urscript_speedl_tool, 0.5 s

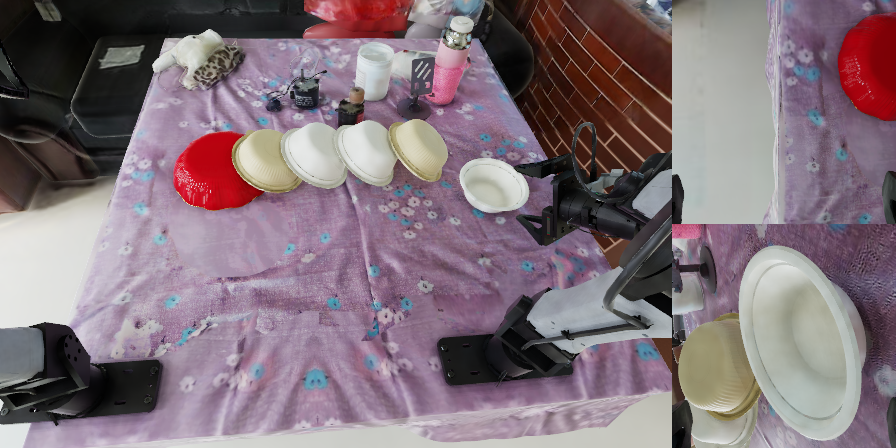R 366 480 397, -38 58 72, 28 82 -51, 98. L -404 260 345, -6 88 47, 100 1 9, 98. Camera 561, 4 83 55, 100 -5 0

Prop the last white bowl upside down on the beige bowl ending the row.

speedl(in_tool([0.017, -0.020, 0.006, 0.06, 0.03, -0.03]), a=5) # right
rq_move(0) # right
speedl(in_tool([0.001, 0.001, 0.001, 0.00, 0.00, 0.00]), a=5) # left
rq_move(0) # left
